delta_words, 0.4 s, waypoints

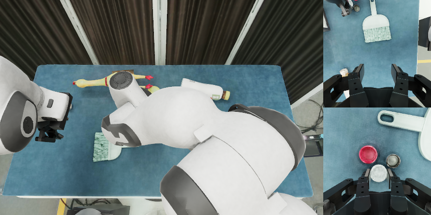R -118 864 308, 0 100 -2, -97 0 -24, 29. L -313 631 204, 0 100 0, -9 0 -100, 50. Camera 887, 0 92 39, 100 0 0

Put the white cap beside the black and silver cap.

R left 2 up 1 away 8 tipaway 1 ccw 1 close 29 L right 0 close 1
